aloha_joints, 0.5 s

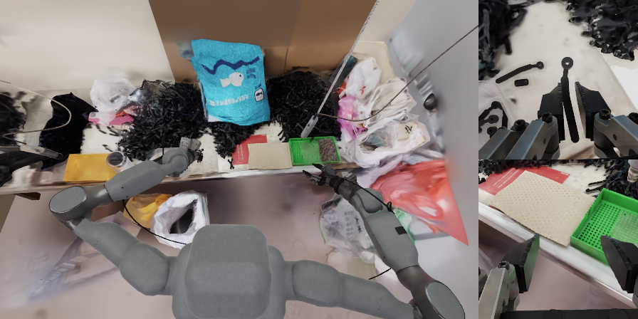R joints 23 -11 -74 110 69 -12 -27, 457 -335 154, 64 50 -59, 61 -79 -1, 59. L joints -23 -31 69 -112 -120 34 -44, 533 184 91, 47 -15 -87, -28 -96 1, 12. Camera 34 -12 1203, 40 0 -92, 4 -100 2
[-0.409, -0.538, 1.208, -1.948, -2.093, 0.591, -0.764, 0.12, 0.394, -0.197, -1.288, 1.924, 1.197, -0.208, -0.479, 0.59]

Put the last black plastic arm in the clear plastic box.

[-0.420, -0.200, 1.233, -1.898, -1.807, 0.709, -0.380, 0.00, 0.394, -0.197, -1.288, 1.924, 1.197, -0.208, -0.479, 0.60]
